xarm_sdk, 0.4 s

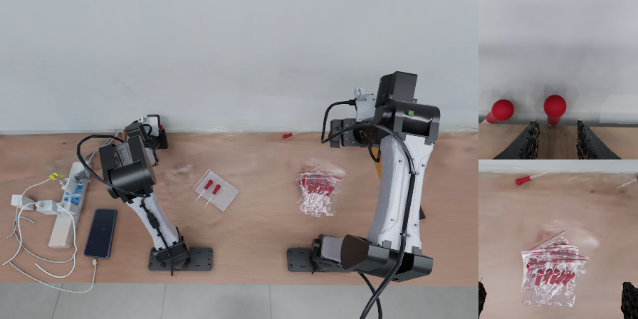R 274 -259 301, 46 2 -89, 1 -100 -2, 94. L 477 359 34, 86 0 -51, 1 -100 2, 29. Camera -105 28 859, 48 1 -88, 1 -100 -1
right.set_servo_cartesian([273.5, -258.6, 301.4, -179.0, -27.4, -0.2])
right.set_gripper_position(850)
left.set_servo_cartesian([476.8, 359.0, 33.8, 177.7, -59.0, 2.3])
left.set_gripper_position(263)

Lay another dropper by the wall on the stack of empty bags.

right.set_servo_cartesian([273.5, -258.6, 301.5, -179.0, -27.4, -0.2])
left.set_servo_cartesian([482.0, 361.7, 41.3, 179.3, -61.2, 1.0])
left.set_gripper_position(266)
